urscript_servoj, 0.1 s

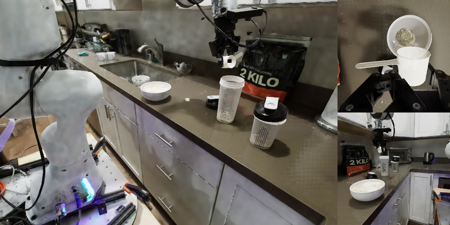R joints 63 12 -75 -105 2 114 -90, 592 -117 237, 5 -19 -98, -98 18 -8, 45. Camera -23 -491 408, 56 66 -50, 76 -65 0
servoj([1.0970, 0.2041, -1.3120, -1.8392, 0.0343, 1.9881, -1.5777])
rq_move(123)

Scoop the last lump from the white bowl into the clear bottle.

servoj([1.0953, 0.2050, -1.3132, -1.8384, 0.0320, 1.9927, -1.5828])
rq_move(241)
